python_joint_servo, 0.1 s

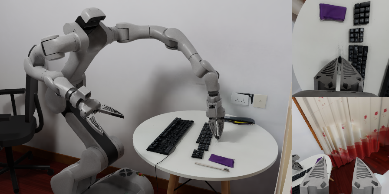R joints -123 16 13 -168 20 -29 10, 357 -273 244, 94 -2 -35, -12 -95 -28, 119. L joints -42 32 126 -65 -42 36 -42, 642 279 35, 17 4 -99, -96 -24 -17, 12. Base. Camera 1195 -1260 842, -52 78 -34, 83 56 0
right.servo_j([-2.144, 0.272, 0.219, -2.939, 0.354, -0.500, 0.172])
right.gripper.move(0.119)
left.servo_j([-0.737, 0.556, 2.192, -1.142, -0.741, 0.622, -0.735])
left.gripper.move(0.012)
base.move(0.000, 0.000, 0.000)

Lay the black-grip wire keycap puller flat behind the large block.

left.servo_j([-0.723, 0.554, 2.190, -1.133, -0.741, 0.617, -0.727])
left.gripper.move(0.008)
